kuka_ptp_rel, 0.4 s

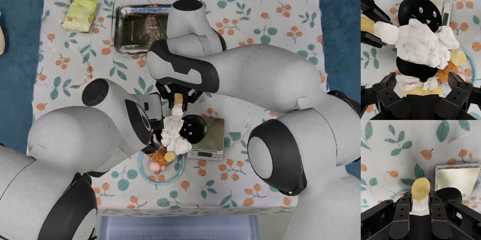R joints -3 30 30 -111 -2 118 -12, 464 14 102, -39 5 -92, -9 -100 -1, 23. L joints -23 4 -1 -154 -57 160 66, 387 76 83, 5 -34 -94, -99 -17 0, 85. Camera -1 -19 1278, 34 2 -94, 6 -100 0

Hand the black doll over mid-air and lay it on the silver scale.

R: GRIP(0.0)
L: PTP_REL {A1 1.85, A2 -8.34, A3 1.67, A4 -2.99, A5 11.34, A6 -4.51, A7 -8.73}
L: GRIP(85.0)
